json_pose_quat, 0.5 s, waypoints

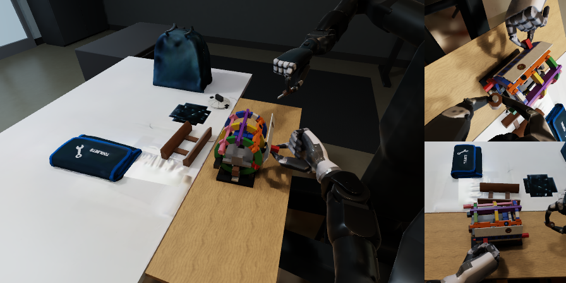R 340 -105 211, 9 52 -85, 42 76 50, 15, tips 9 94 175, 10 131 186, -6 89 119, -24 94 123, -44 99 121. L 344 63 113, 99 -5 -14, -5 -100 2, 12, tips -13 105 175, -12 144 177, 3 103 116, 23 104 115, 41 111 118. Camera 312 608 570, 28 -72 -63, -93 -36 0
{"right": {"position": [0.340, -0.105, 0.211], "rotation": [0.016, -0.219, -0.937, -0.272], "gripper": 0.015, "thumb": [0.009, 0.094, 0.175], "index": [0.010, 0.131, 0.186], "middle": [-0.006, 0.089, 0.119], "ring": [-0.024, 0.094, 0.123], "little": [-0.044, 0.099, 0.121]}, "left": {"position": [0.344, 0.063, 0.113], "rotation": [0.025, 0.754, -0.011, 0.657], "gripper": 0.012, "thumb": [-0.013, 0.105, 0.175], "index": [-0.012, 0.144, 0.177], "middle": [0.003, 0.103, 0.116], "ring": [0.023, 0.104, 0.115], "little": [0.041, 0.111, 0.118]}}

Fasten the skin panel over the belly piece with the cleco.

{"right": {"rotation": [0.016, -0.220, -0.937, -0.272], "gripper": 0.000}, "left": {"position": [0.344, 0.062, 0.103], "rotation": [0.028, 0.756, -0.013, 0.653], "gripper": 0.000}}
